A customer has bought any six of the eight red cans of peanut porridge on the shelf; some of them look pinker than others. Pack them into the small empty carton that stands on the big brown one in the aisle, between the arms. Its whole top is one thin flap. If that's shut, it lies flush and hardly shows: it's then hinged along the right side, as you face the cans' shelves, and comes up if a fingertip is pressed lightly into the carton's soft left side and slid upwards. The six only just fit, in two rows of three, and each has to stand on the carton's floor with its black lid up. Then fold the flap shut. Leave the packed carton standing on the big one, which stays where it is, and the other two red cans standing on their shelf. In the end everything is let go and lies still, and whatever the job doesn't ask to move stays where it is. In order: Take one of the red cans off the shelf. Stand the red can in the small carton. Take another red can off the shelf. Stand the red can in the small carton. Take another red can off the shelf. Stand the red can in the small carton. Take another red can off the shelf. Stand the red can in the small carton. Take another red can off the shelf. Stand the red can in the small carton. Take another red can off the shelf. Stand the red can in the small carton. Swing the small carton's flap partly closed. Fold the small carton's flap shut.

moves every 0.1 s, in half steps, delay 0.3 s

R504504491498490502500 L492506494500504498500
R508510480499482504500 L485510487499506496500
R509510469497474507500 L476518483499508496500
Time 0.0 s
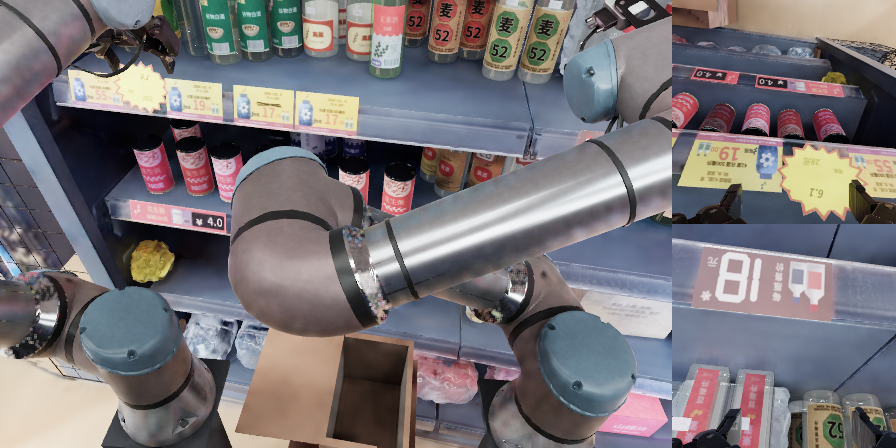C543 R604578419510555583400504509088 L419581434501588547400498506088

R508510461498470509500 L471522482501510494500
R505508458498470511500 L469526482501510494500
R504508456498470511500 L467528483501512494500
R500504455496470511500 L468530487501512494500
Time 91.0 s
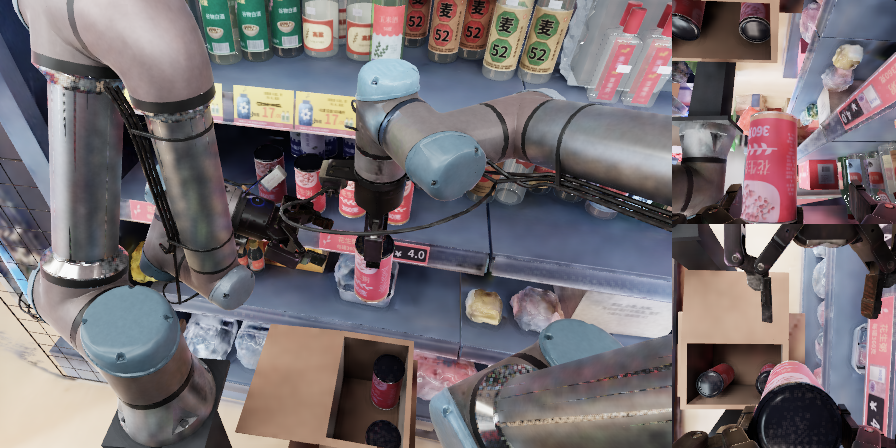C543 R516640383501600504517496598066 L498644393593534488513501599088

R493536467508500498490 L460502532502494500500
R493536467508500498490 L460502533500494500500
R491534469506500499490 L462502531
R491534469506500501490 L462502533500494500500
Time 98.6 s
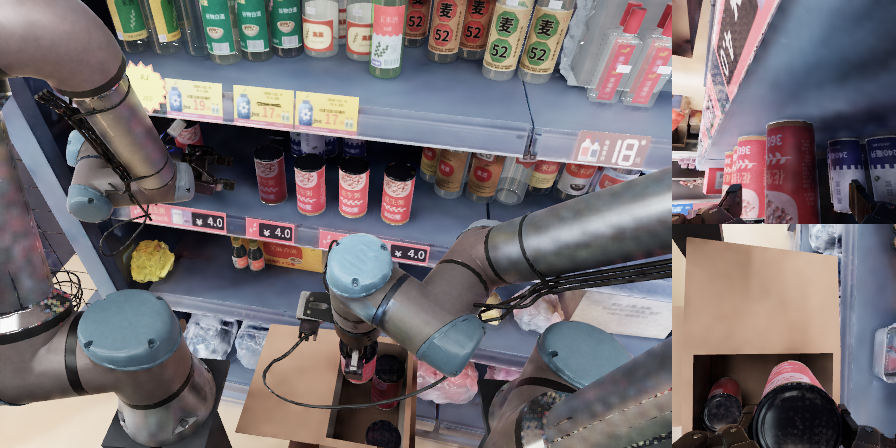C543 R509674357505597524516475596066 L445649455592534520479500598088

R500534508 L513506505
R500542510 L517506504
R501546512 L519506504
R501548512 L519506504
R501548512 L519506504
R500546510 L519506504
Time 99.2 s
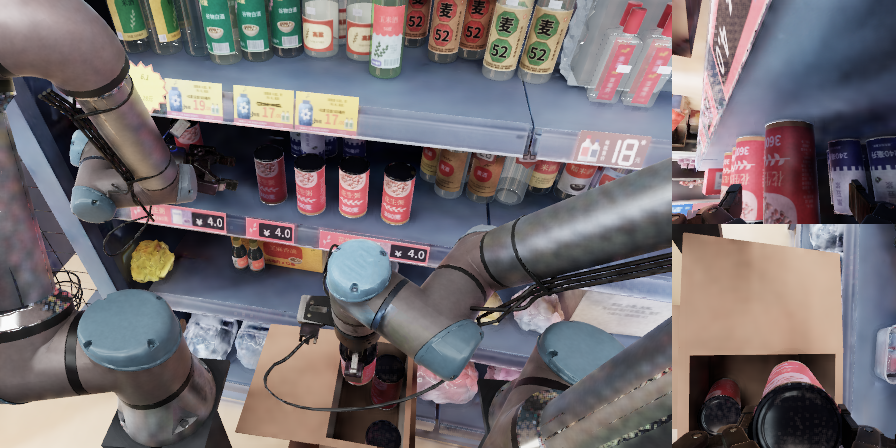C543 R509677358505597524516475596066 L446650455592534520479500598088

R500546510 L519506504
R498548511 L519506504
R499548513 L521506503
R497548513 L521506503
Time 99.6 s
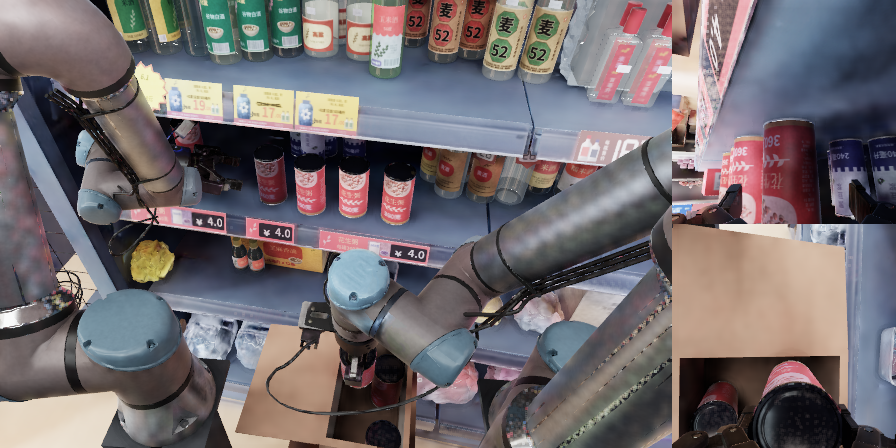C543 R509682359505597524516475596066 L449650456592534520479500598088

R497548513 L521506503
R497548513 L521508503
R497548513 L519508504
R497548513 L519506504
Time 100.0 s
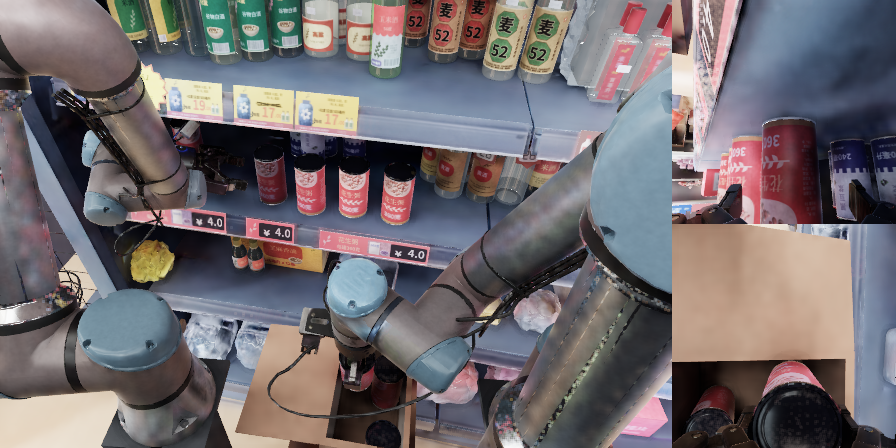C543 R509688361505597524516475596066 L451651457592534520479500598088

R499548513 L519506504
R501548512 L519506504
R501548512 L519506504
R503548512 L519506504
